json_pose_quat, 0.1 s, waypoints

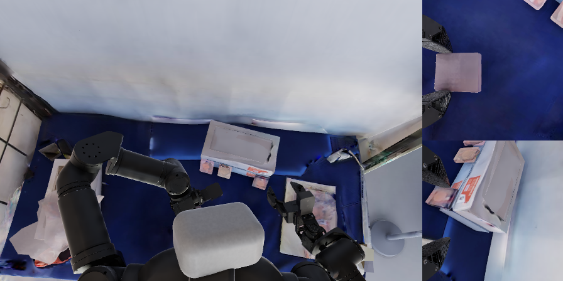R 345 -248 151, 79 22 -58, 27 -96 -1, 78. L 236 95 61, 0 1 -100, -89 -46 -1, 55. Camera 66 7 1240, 38 1 -93, 5 -100 1
{"right": {"position": [0.345, -0.248, 0.151], "rotation": [0.066, -0.879, -0.120, -0.456], "gripper": 0.078}, "left": {"position": [0.236, 0.095, 0.061], "rotation": [0.005, -0.855, 0.518, 0.002], "gripper": 0.055}}

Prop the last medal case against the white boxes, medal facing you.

{"right": {"position": [0.331, -0.213, 0.171], "rotation": [0.083, -0.872, -0.154, -0.458]}, "left": {"position": [0.241, 0.088, 0.088], "rotation": [-0.067, -0.805, 0.583, -0.092], "gripper": 0.015}}
